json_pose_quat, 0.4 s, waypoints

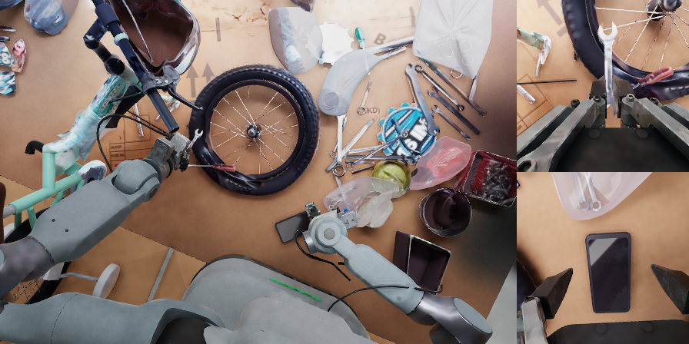R 235 -2 74, 3 -3 -100, -71 -70 0, 94. L 295 451 184, 41 -7 -91, -17 -99 0, 8. Camera 265 207 1304, 4 2 -100, 38 -92 0
{"right": {"position": [0.235, -0.002, 0.074], "rotation": [0.008, 0.923, -0.384, 0.018], "gripper": 0.094}, "left": {"position": [0.295, 0.451, 0.184], "rotation": [0.016, 0.973, -0.083, 0.213], "gripper": 0.008}}

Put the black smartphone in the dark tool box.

{"right": {"position": [0.236, -0.003, 0.011], "rotation": [0.006, 0.924, -0.382, 0.015]}, "left": {"rotation": [0.016, 0.973, -0.084, 0.213], "gripper": 0.000}}
